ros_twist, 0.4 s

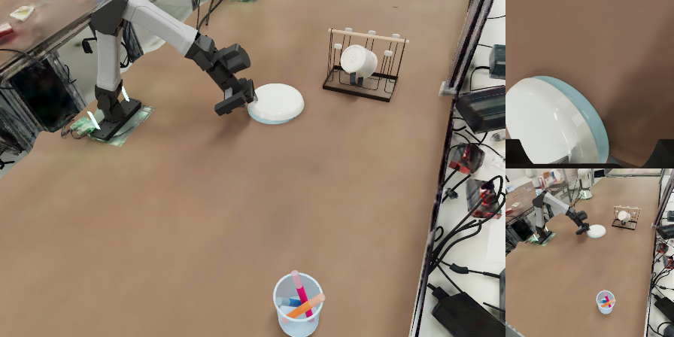R 409 200 40, 39 21 -90, -80 -40 -44, 47. Camera 880 -616 768, -34 57 -75, 90 42 -10

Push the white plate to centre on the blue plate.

twist: {linear: {x: 0.001, y: 0.001, z: 0.001}, angular: {x: 0.01, y: 0.00, z: 0.00}}
gripper: {position: 0.046}
